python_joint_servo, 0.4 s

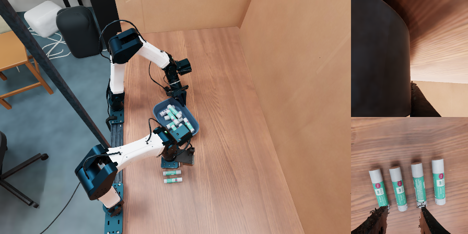R joints 32 92 64 -57 4 40, 257 -100 95, 10 -1 -99, -15 -99 0, 29. L joints 14 105 55 -31 49 -111, 342 208 58, 28 -70 -66, 87 47 -13, 4. Camera 242 -423 1034, 5 50 -87, 99 -10 -1
right.servo_j([0.566, 1.609, 1.116, -0.990, 0.065, 0.704])
right.gripper.move(0.029)
left.servo_j([0.245, 1.840, 0.954, -0.545, 0.847, -1.934])
left.gripper.move(0.004)

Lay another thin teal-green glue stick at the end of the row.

right.servo_j([0.802, 2.014, 1.714, -1.204, 0.025, 1.709])
right.gripper.move(0.030)
left.servo_j([0.239, 1.848, 0.949, -0.542, 0.835, -1.931])
left.gripper.move(0.000)
